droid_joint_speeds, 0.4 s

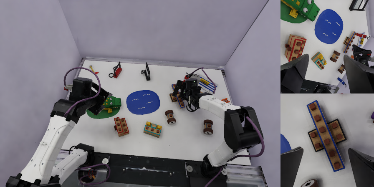R joints 17 98 56 -2 13 23, 420 -198 91, 74 0 -67, -15 -98 -16, 90. L joints -11 51 58 -52 0 -68, 241 231 244, 69 -12 -72, 58 -49 65, 73. Camera -135 50 882, 56 2 -83, 7 -100 3

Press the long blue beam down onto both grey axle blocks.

[0.02, 0.26, 0.57, -0.76, 0.16, 0.66, 0.00, 0.00, 0.00, 0.00, 0.00, 0.00, 0.00, 0.19]
